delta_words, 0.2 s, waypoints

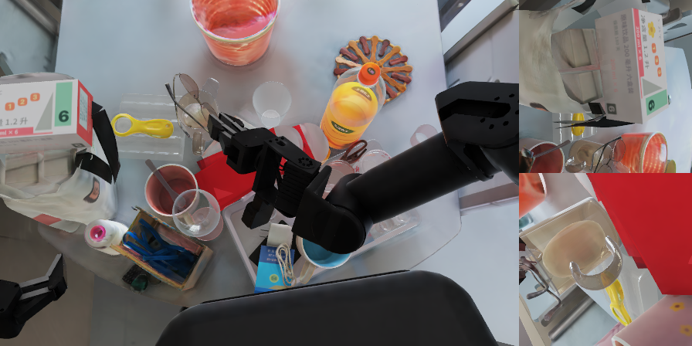R -74 780 280, -63 42 65, -75 -56 -36, 16. L -326 641 46, 9 60 80, 99 0 -11, 107. Camera 898, 0 97 23, 100 0 0

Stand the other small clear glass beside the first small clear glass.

R left 1 up 3 away 1 tipaway 0 open 1
